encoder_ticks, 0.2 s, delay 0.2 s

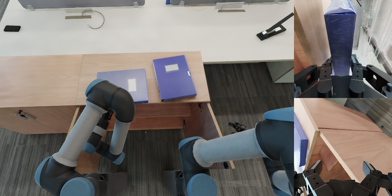R joints -267 -66 131 -122 -55 -50, 292 -543 438, 55 48 -68, -51 -46 -73, 85. L joints -209 -9 135 -306 -86 -90, 455 172 482, 91 -42 0, 0 0 100, 35. Camera 76 -34 1442, 40 -1 -92, -3 -100 -1
-991,1302,3543,659,1423,1483,85,-332,1941,3586,-1431,1074,1026,35

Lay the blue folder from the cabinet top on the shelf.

-991,1302,3543,659,1423,1483,85,-490,1861,3629,-1421,1027,1206,0
